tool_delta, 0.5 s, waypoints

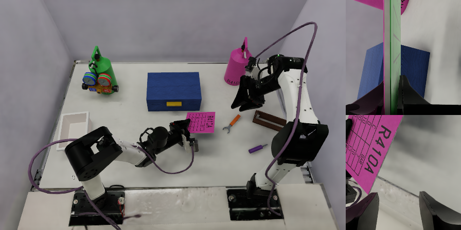R 256 709 477, -58 80 14, 81 58 7, 40. L 70 812 460, 82 13 56, 16 88 -44, 3. Camera 939, 0 85 52, 100 0 0

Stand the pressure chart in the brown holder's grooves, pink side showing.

R498491518561487545500 L507469507512503499497
